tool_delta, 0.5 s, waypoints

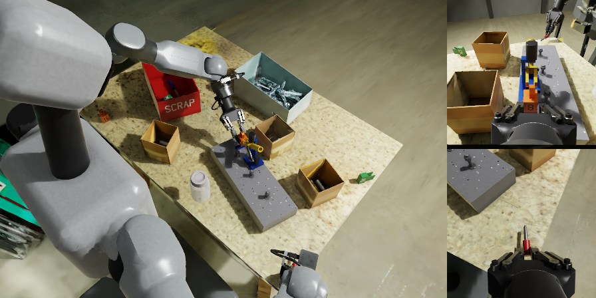R 218 1012 319, 13 89 43, 95 0 -30, 15. L 72 956 783, 39 63 -67, -86 0 -50, 27. Camera 1045, 0 79 61, 100 0 0

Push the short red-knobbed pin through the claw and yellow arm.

R542475463500500499485 L500500500500500500473
